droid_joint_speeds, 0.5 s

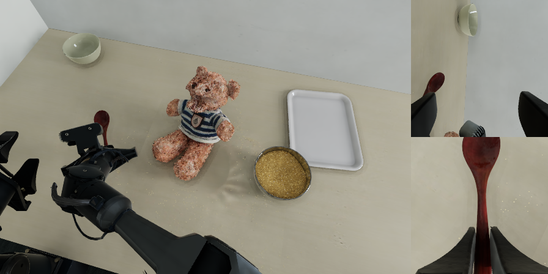R joints 75 148 -129 -37 46 61, 286 264 64, 57 35 -75, 52 -85 0, 12. L joints 16 17 -2 -12 7 -78, 199 347 208, 93 24 -29, 28 6 96, 71. Camera 101 -42 628, 45 11 -88, 25 -97 0

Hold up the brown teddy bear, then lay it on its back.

[-0.22, -0.64, 0.86, 0.32, -0.42, -0.44, 1.00, -0.39, 0.56, 0.02, -0.01, -0.54, -0.03, 0.30]
